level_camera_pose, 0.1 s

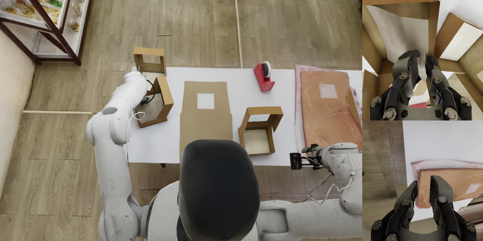R 560 1032 204, -2 97 24, -8 -25 97, 19. L -199 1122 524, -2 98 21, -30 -21 93, 8. Camera 1252, 0 94 33, 100 0 0
R640758301498597524492475597019 L450781381498598521470479593008

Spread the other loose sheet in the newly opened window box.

R640758301498597524492476597020 L449786383498596527471473592005
